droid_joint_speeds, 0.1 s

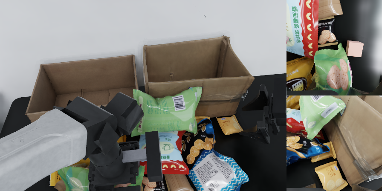R joints -3 93 40 4 -54 -60, 353 -206 55, 43 79 -44, 90 -34 27, 74. L joints -38 78 56 -61 4 53, 185 186 93, 5 -12 -99, -100 2 -5, 63. Camera -50 87 623, 69 -1 -73, -6 -100 -4

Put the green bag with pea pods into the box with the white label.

[0.02, 0.15, 0.09, 0.05, -0.02, 0.00, 0.01, 0.00, 0.00, 0.00, 0.00, 0.00, 0.00, 0.22]
